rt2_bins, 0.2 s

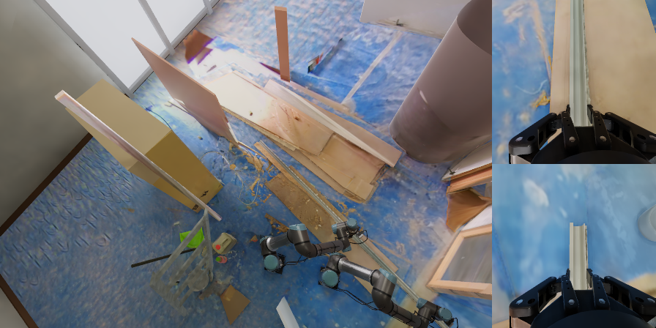R -61 -1009 28, -11 -16 -98, -81 58 0, 39. L 393 -378 24, -14 -19 -97, -81 58 0, 39. Camera -1 7 2595, 30 25 -92, 25 -95 -17

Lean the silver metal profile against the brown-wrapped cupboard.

0 128 128 129 128 128 128 255 128 129 131 128 128 128 254
